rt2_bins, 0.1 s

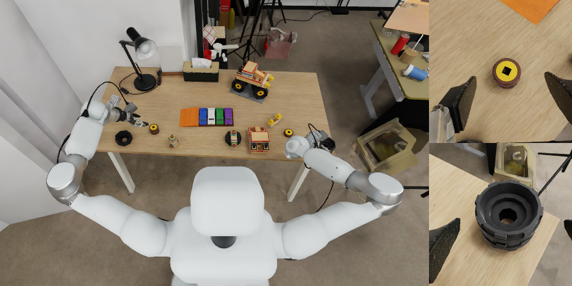R 542 -521 95, 41 -68 -61, -86 -52 0, 100. L 644 417 137, 44 -41 -80, -69 -73 0, 67. Camera -171 20 1177, 55 2 -84, 2 -100 -1

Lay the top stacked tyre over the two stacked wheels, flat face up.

0 129 128 126 128 128 128 1 128 128 128 128 128 128 83
